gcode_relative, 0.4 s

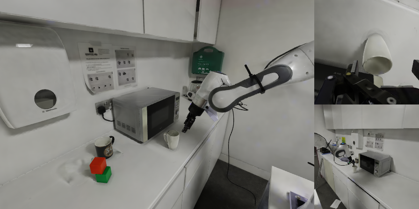R 606 91 152, 37 15 -92, -37 93 0, 87. Camera 301 697 549, 60 -72 -36, -77 -64 0

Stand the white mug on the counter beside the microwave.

G91 G1 X9.8 Y2.0 Z-10.5 A0.3 B-0.6 C2.3 S87.4
